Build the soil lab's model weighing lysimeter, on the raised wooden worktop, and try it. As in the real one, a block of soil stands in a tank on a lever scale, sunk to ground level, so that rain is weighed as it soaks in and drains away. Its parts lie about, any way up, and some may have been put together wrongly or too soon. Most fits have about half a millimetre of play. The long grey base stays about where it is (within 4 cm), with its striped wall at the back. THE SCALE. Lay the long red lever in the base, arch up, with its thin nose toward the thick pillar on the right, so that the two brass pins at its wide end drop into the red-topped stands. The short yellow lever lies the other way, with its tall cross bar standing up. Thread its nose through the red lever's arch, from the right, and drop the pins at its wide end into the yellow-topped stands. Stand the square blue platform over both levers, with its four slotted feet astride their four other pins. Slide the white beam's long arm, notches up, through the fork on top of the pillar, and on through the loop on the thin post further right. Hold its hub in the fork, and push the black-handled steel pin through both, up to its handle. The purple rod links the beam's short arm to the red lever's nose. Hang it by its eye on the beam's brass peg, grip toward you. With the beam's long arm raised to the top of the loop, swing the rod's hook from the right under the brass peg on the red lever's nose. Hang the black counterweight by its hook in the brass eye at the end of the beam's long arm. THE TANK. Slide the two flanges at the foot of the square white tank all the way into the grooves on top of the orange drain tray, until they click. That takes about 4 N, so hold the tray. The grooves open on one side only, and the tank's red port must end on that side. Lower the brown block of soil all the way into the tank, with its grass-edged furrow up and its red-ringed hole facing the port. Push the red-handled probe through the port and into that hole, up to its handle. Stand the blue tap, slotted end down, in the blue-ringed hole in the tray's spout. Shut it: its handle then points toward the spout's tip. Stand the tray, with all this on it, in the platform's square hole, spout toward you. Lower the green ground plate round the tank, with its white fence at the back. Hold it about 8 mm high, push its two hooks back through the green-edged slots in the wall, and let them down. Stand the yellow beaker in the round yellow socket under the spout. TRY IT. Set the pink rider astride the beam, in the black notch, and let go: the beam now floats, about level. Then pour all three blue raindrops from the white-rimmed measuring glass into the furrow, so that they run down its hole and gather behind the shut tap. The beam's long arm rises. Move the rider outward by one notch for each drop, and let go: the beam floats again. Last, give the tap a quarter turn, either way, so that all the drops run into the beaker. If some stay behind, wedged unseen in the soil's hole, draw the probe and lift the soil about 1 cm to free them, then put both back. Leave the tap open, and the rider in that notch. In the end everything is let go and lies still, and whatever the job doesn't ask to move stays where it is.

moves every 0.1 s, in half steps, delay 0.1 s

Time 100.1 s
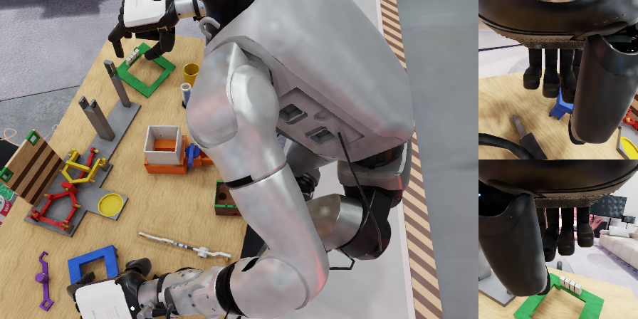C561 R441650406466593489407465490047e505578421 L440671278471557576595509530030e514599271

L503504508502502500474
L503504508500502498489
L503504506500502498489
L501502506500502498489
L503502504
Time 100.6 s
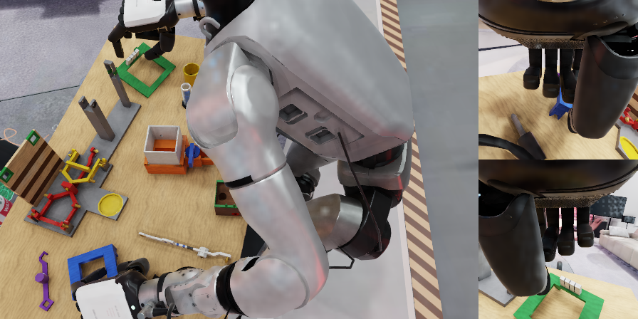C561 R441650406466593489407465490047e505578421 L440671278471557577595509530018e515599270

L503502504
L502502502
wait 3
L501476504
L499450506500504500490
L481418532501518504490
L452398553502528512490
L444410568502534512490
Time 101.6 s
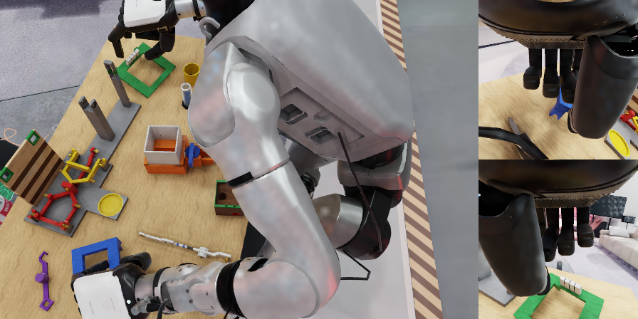C561 R441650406466593489407465490047e505578421 L438660285484559579599507515018e514594267

L446428568502532510490
L454448554501524506490
L451458557501526506490
L447466561501528506490
L453474557501526504490
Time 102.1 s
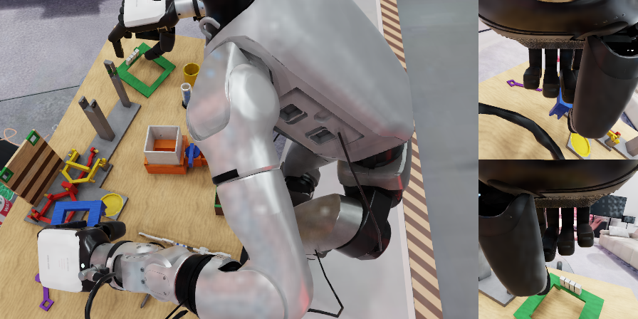C561 R441650406466593489407465490047e505578421 L429652298501559581599509493018e505592264

L458490554500524500490
L454500554502524500490
L456502550502524500490
L462508541502522500490
L467506534502520502490
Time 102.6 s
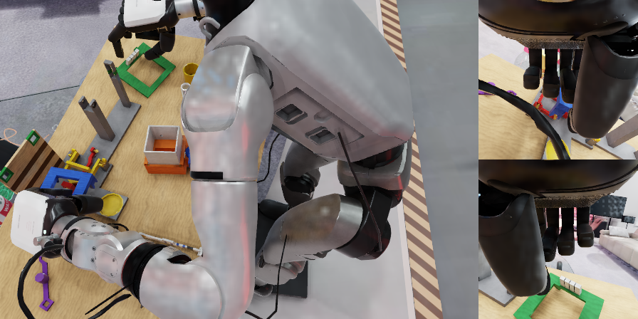C561 R441650406466593489407465490047e505578421 L420653311518558579596506473018e492596266

L466502530503516504490
L472498525503514504490
L475494518503510506490
L478494512505506505490
L479496510505502507490
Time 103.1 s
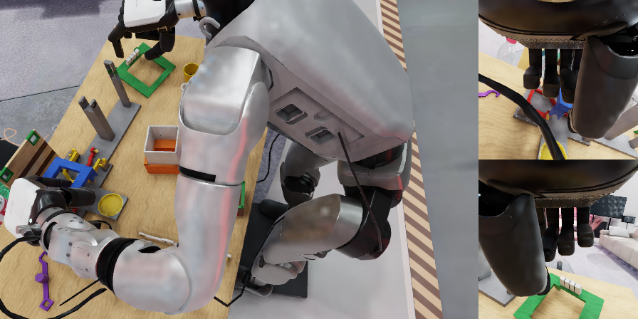C561 R441650406466593489407465490047e505578421 L417657316528558577593504463018e485599270

L477496510505500507490
L477494510505500507490
L475492510506500509490
L475490510506500509490
L477486508506500509490
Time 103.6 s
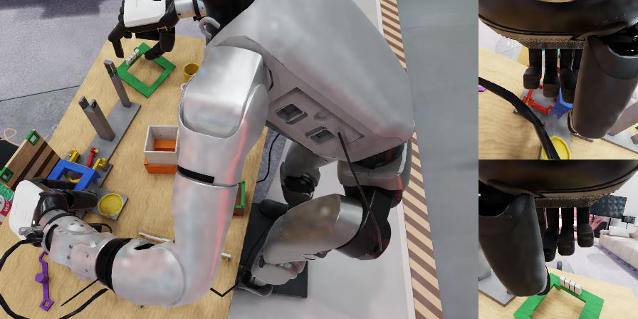C561 R441650406466593489407465490047e505578421 L417661317529558576592504462018e483601271

L477480506506500509490
L479478506506498509490
L479478508505498507490
L479478508505498507490
L479478508505498507490
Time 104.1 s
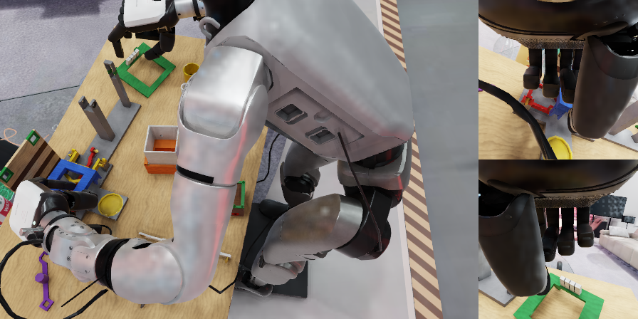C561 R441650406466593489407465490047e505578421 L416661317529558576592505461018e483602272

L483480505503498506490
L486484502503498506490
L490488502
L492490503
L496494503
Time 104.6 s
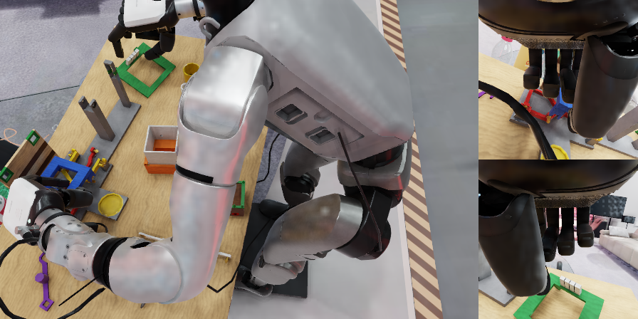C561 R441650406466593489407465490047e505578421 L414659318527558577592508462018e482602272

hold
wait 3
L500506500
L498510500502498502490
L498516498
L501524496500496500490
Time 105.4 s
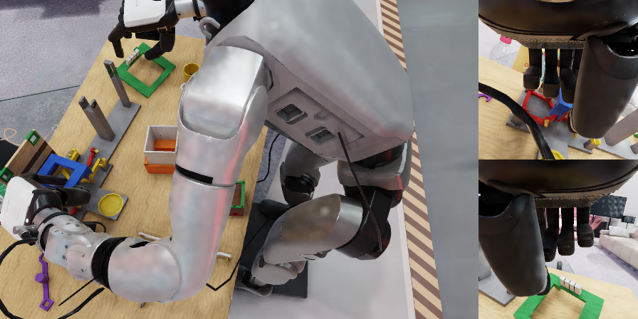C561 R441650406466593489407465490047e505578421 L413658318525556579592510463017e482602273

L504520497
L506514499
L506510499
L506510499
L506510499
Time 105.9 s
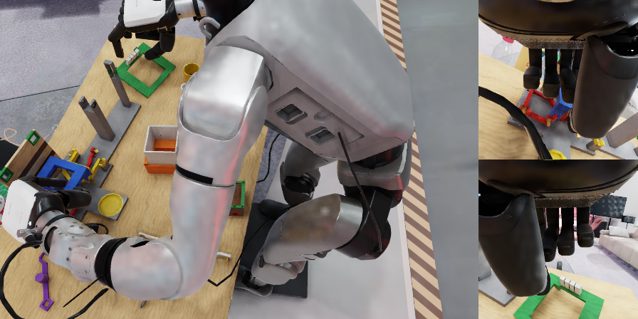C561 R441650406466593489407465490047e505578421 L413660318524556579593510464017e482603273

L506510499
L506508497
L504506497
L502504498
L502504498
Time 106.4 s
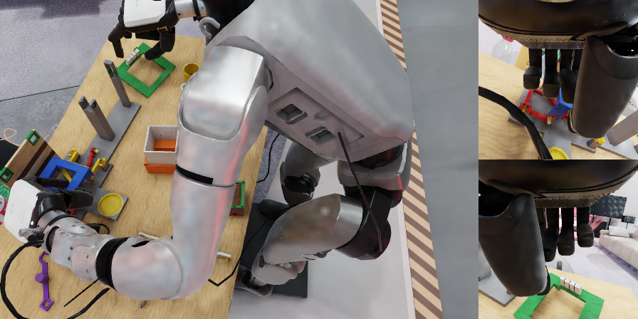C561 R441650406466593489407465490048e505578421 L413661318525557579593510464017e482603273

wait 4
L500502500
L500506500
L500506500
L500506502
L498504502
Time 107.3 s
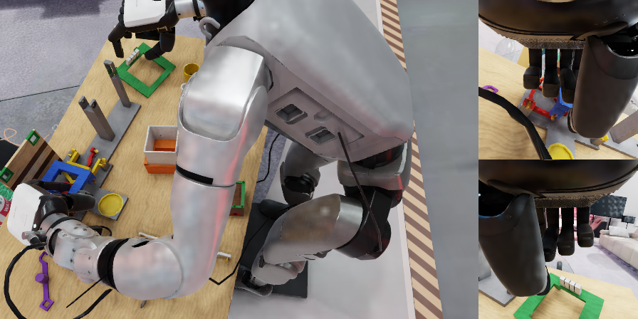C561 R441650406466593489407465490048e505578421 L414662317525557578593509465017e482604274

L498504502
L498506502
L499506504502500502490
L499508504
L498510502
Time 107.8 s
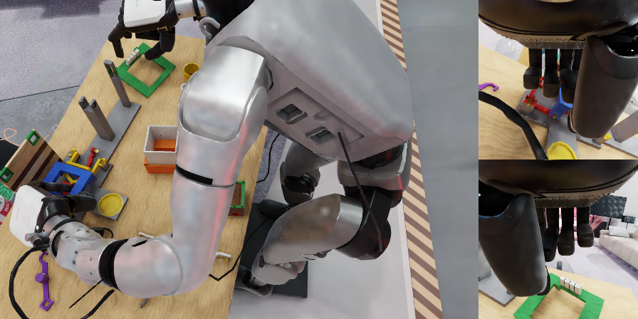C561 R441650406466593489407465490048e505578421 L414664317524556579593510465017e482604275

L498506500
hold
hold
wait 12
R500500500500500500505 L500500500500500500522
R500500500500500500505 L500500500500500500522
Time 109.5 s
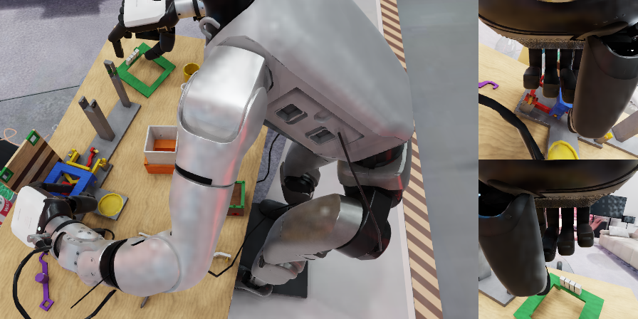C561 R441650406466593489407465490048e504577421 L414665317524556579593510465017e481605275

R485476492498490502500 L500496500500500500516
R471452485495478505500 L500492500500500500505
R462440478491472508500 L500490500
R460436468489470508500 L500486500
R459434462489470508500 L498482498
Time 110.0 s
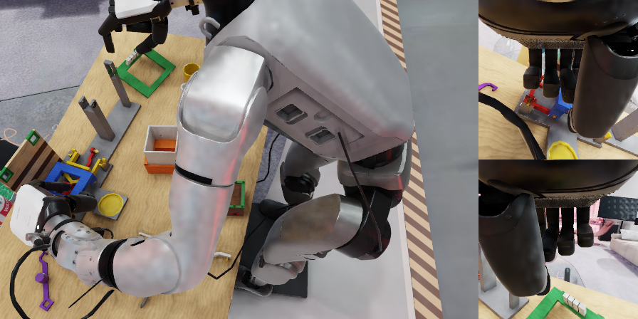C561 R436642403465592481410462480048e504573421 L414664317525557578593510463025e482604274

R462438464493472507500 L498480498
R462434452492466503500 L500464490500496502500
R460428440492460501500 L505450479497496505500
R464430431494460501500 L510442460491494510500
R472442430494464499500 L514442449488494514500
